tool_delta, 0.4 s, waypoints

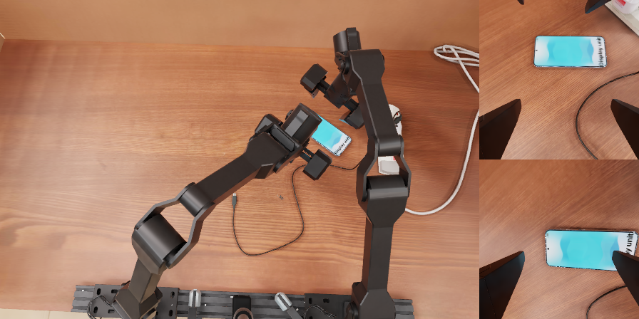R 225 828 465, -5 98 17, 75 15 -64, 86. L 141 817 353, 38 81 44, 76 0 -65, 86. Camera 926, -1 93 36, 100 1 0

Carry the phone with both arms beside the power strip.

done
